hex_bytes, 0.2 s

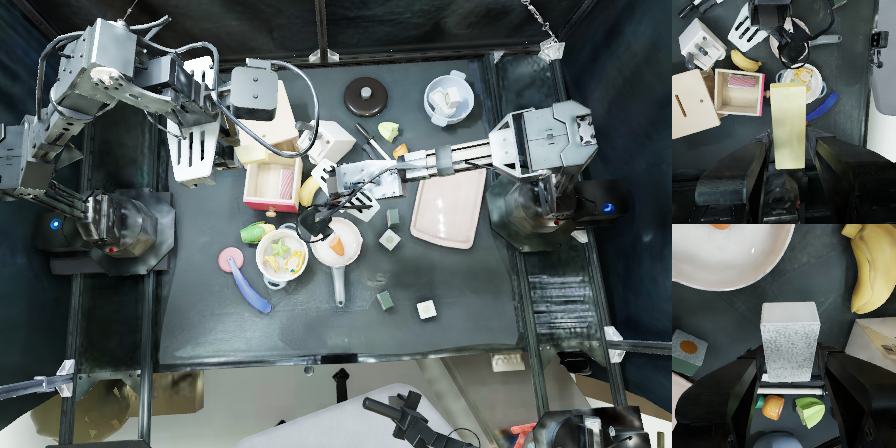R 20 900 279, 1 98 17, -74 -11 66, 35. L -141 537 225, 29 96 -3, 7 -5 -100, 25. Camera 981, -1 97 23, 100 1 0

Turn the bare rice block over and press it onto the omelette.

89B817740667A478B2FFF800800800800800800FFF
